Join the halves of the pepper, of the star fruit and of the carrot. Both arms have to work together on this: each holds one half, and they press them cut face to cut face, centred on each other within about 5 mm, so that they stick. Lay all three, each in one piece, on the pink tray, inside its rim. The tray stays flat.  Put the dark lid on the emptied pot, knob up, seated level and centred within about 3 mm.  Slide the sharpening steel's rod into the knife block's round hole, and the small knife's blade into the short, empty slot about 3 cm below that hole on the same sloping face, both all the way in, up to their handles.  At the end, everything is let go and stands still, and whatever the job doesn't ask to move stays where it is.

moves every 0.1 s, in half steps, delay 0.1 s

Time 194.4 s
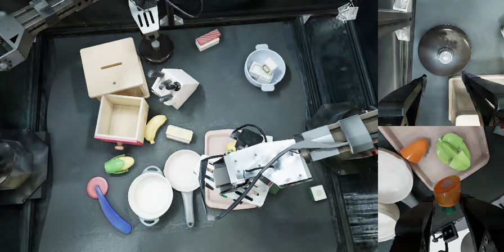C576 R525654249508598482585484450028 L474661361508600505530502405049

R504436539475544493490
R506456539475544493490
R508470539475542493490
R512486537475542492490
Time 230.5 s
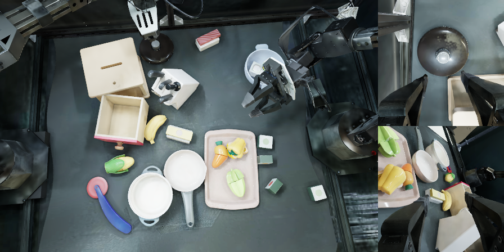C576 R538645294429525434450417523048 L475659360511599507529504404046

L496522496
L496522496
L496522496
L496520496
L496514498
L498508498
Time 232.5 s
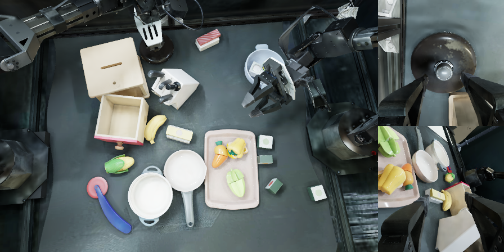C576 R538645294429525434450417523048 L476673360511599506530502405046

L504518498
L504512498
L502512498
L504514498
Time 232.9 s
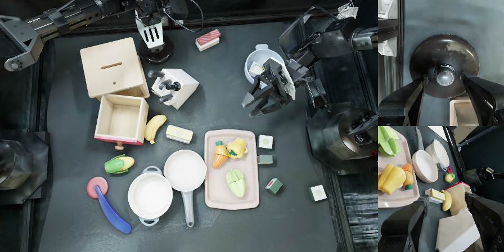C576 R538645294429525434450417523048 L476676360511599506530502405046

L502510496
L504504496
L502502496
hold
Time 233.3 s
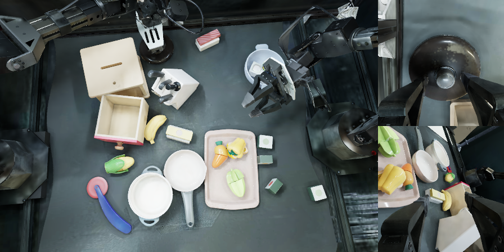C576 R538645294429525434450417523048 L476677360511599506530502405046

L502502496
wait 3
L502500498498500500460
L500500498498500500460
L498502500500500500467
L500502500500500500476
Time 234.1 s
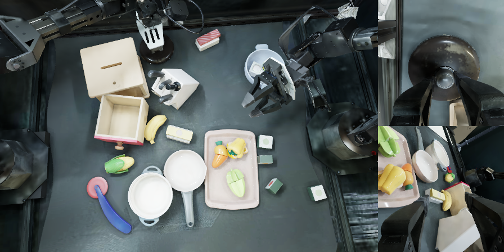C576 R538645294429525434450417523048 L477677360511599505530502405025

L498502498500500502476
L500502500500500500476
L500494500
L500488500
L498460498
L496434500
L500424502
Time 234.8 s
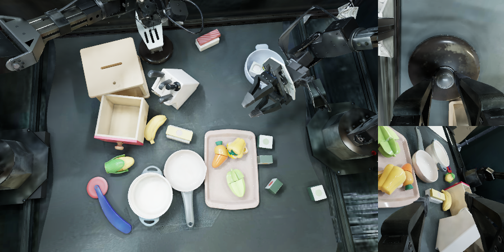C576 R538645294429525434450417523048 L476676359510599503530500405025

L505422509504500496490
L509436513507500495490
L509450513507500495490
L511456515509500493490
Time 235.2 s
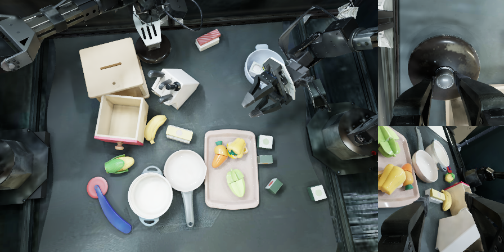C576 R538645294429525434450417523048 L474672358508600501529499404025

L511456515509500493490
L511458515509500493490
L509460513509500493490
L509468511507500495490
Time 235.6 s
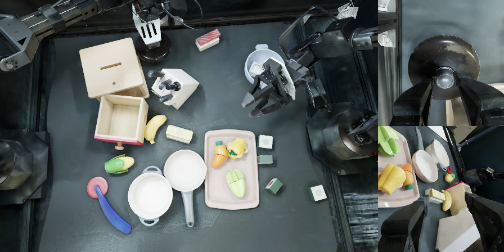C576 R538645294429525434450417523048 L475668359509600503529500404025

L505482509
L502492504
hold
hold
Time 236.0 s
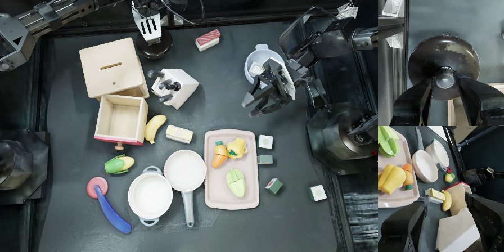C576 R538645294429525434450417523048 L476666360511599505529502404025

hold
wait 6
L504478498
L508458499
L510420499
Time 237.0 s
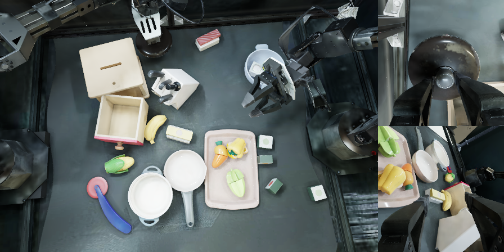C576 R538645294429525434450417523048 L476663360510599505529501404025

L510396497
L507382491
L504380482
L503392452500506500490
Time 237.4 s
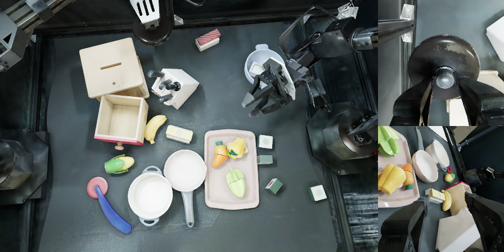C576 R538645294429525434450417523048 L477644359511599505529502404025

L505402424500512500490
L509426410500514500490
L505452410498514502490
L500470416496514504490
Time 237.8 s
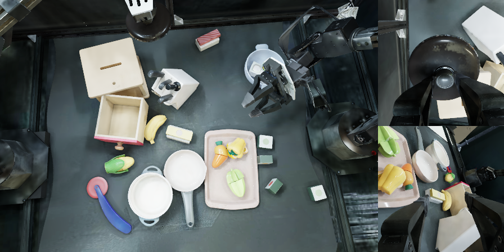C576 R538645294429525434450417523048 L478629348513599506522503403025

L497490445496508504490
L497498443496508504490
L499502432496510504490
L500500418496514504490
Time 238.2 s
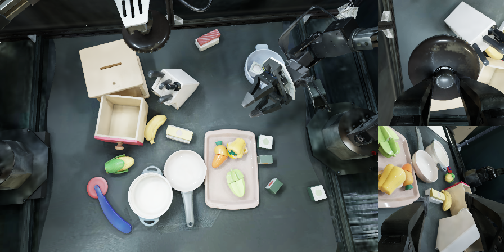C576 R538645294429525434450417523048 L477623336512599504515502401025

L504506434498512502490
L504512434498510502490
L501516428496510504490
L500514418496512504490
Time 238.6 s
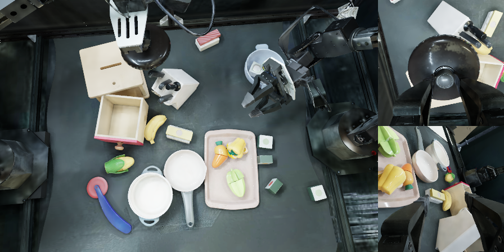C576 R538645294429525434450417523048 L478621324514599504507503400025

L502516434496510504490
L502522434498510504490
L501524428497510506490
L502524416498512504490
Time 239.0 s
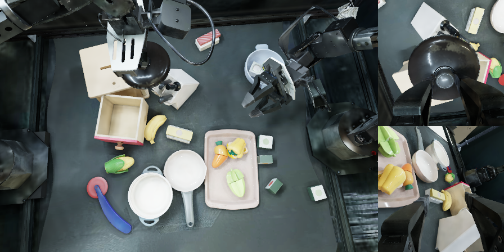C576 R538645294429525434450417523048 L479621314514599503501503400025

L502524434497510506490
L500528436497510506490
L497532431497510506490
L500534420498512504490
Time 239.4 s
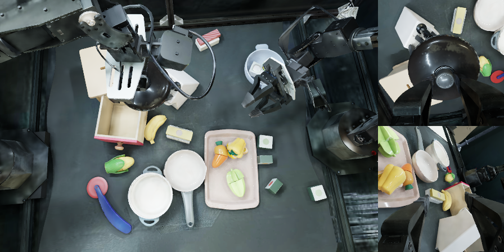C576 R538645294429525434450417523048 L479621300514599501492503400025

L502530436498510504490
L500534436497510506490
L498538434497508508490
L498540419497512506490
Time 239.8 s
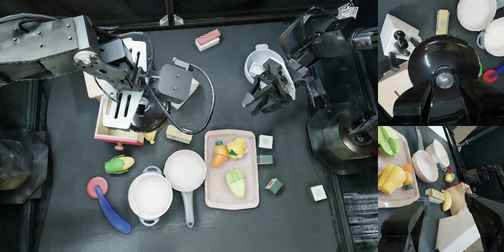C576 R538645294429525434450417523048 L480623288515599500485502401025

L500536436497510506490
L500538438497510506490
L498544436497508506490
L498548421497510506490
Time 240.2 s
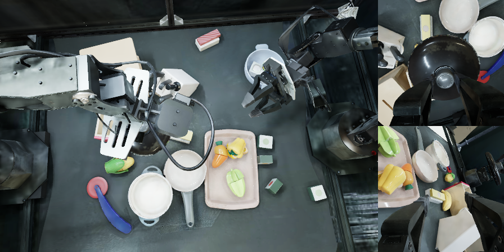C576 R538645294429525434450417523048 L480626277515599499478502403025

L498542436499510506490
L498548440499510506490
L498556440499508508490
L497564429499510508490
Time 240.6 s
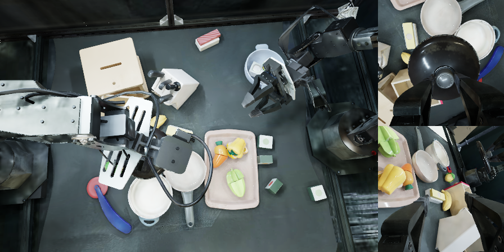C576 R538645294429525434450417523048 L481630265516599497471502404025

L497554447499508508490
L497566451499506508490
L497580451501506508490
L495590443501508510490
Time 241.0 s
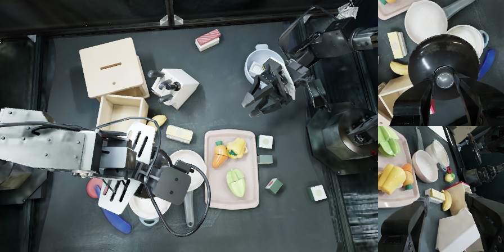C576 R538645294429525434450417523048 L481635256517598496465502406025

L495576453501508510490
L492580459501506510490
L494584463501504510490
L494586463501504510490
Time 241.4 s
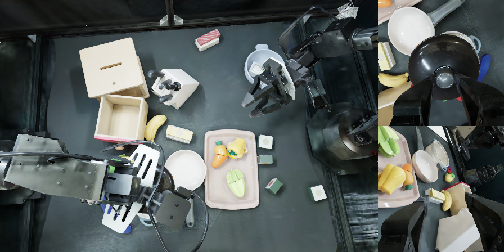C576 R538645294429525434450417523048 L482643248516599495460502408025

L492580463501504510490
L490574479501502510490
L489570491501500510490
L488564497501498510490
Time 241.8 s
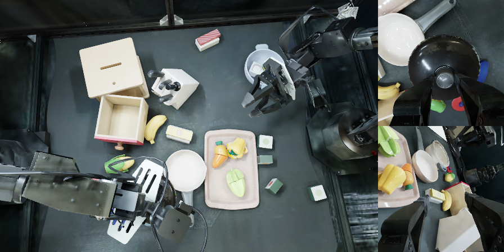C576 R538645294429525434450417523048 L482650243516599495457502410025

L490558499501498510490
L488556499501498510490
L486552497501498510490
L486552499501498510490
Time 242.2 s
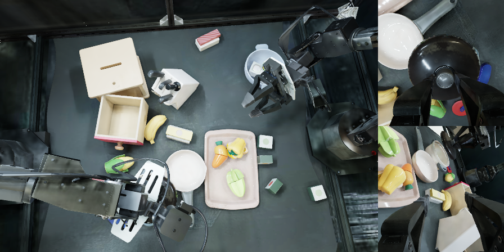C576 R538645294429525434450417523048 L482654242516599495458502409025

L486552499501498510490
L486552501501498510490
L486544501501498510490
L486540501501498510490
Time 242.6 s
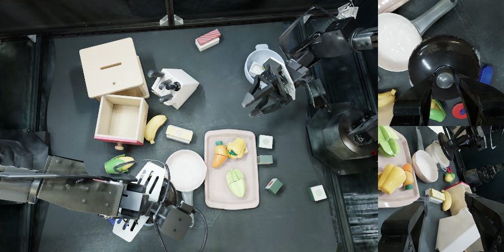C576 R538645294429525434450417523048 L483656242516598494458502409025

L486538499501498510490
L486538501501500510490
L486536501501500510490
L486536501501498510490
L490526501501498508490
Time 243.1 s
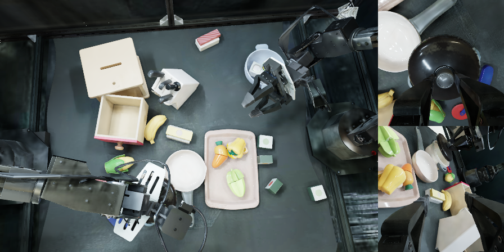C576 R538645294429525434450417523048 L482659242514599495458501409025

L492518499
L496508500
hold
hold
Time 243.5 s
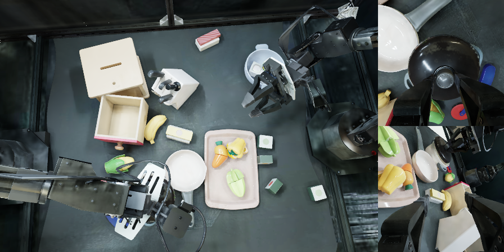C576 R538645294429525434450417523048 L481661242512599495458500409025

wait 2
L498502504
L498500504
L491500507
L489498509
L491494509
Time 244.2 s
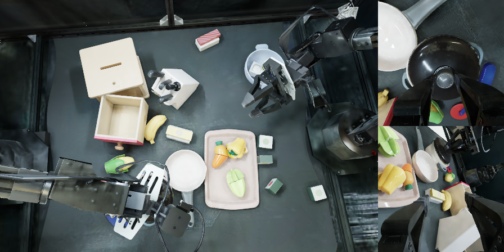C576 R538645294429525434450417523048 L479662242510599495458500409025

L495490508
L495490508
L499488508
L499490508
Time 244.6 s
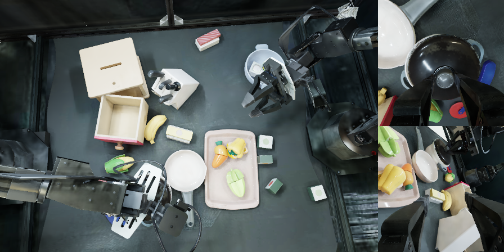C576 R538645294429525434450417523048 L478662243510599495458500409025

L501490508
L501490508
L503490508
L503488506
L503490506
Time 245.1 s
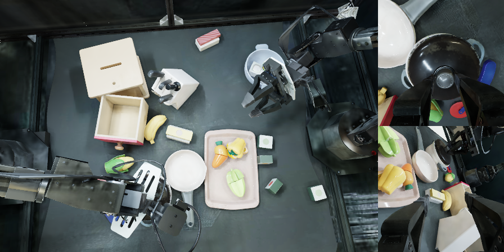C576 R538645294429525434450417523048 L478662243511599495458500409025

L502492502
hold
hold
hold
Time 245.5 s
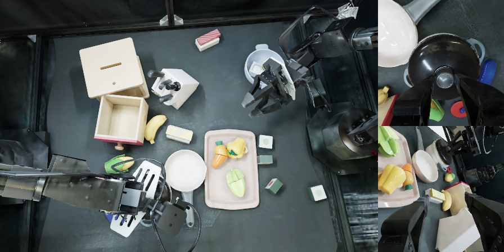C576 R538645294429525434450417523048 L478661244511599495458500409025

hold
L500502502
L498502502
L498506502
L500506502
L502508500
L502506500
L500506500
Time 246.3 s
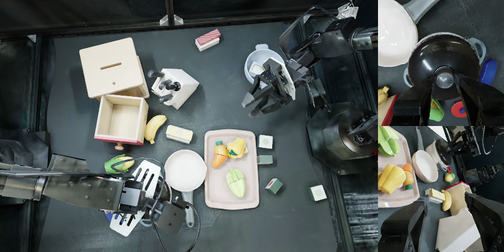C576 R538645294429525434450417523048 L478661244512599495458500409025

L500508500
L500506500
L500506502
L500506502
L500506502
L498504500
